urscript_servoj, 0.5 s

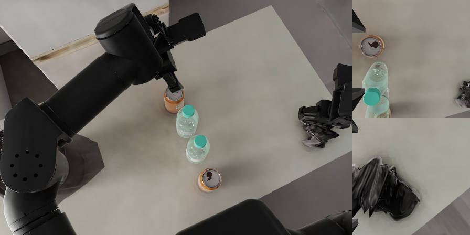R joints 90 -78 -62 -111 -144 35 -52, 235 -468 67, 0 0 -100, -59 -81 0, 106. L joints 78 172 83 -75 49 57 -63, 467 -78 266, -19 -30 -93, -98 9 17, 77. Camera 157 42 1050, 25 -10 -96, -37 -93 0
servoj([1.5757, -1.3561, -1.0860, -1.9406, -2.5117, 0.6152, -0.9030]) # right
rq_move(1) # right
servoj([1.3586, 2.9997, 1.4565, -1.3070, 0.8554, 0.9972, -1.1076]) # left
rq_move(70) # left

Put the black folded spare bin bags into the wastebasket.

servoj([1.3136, 3.0235, 1.6697, -1.2124, 1.0786, 1.3879, -0.9563]) # left
rq_move(68) # left
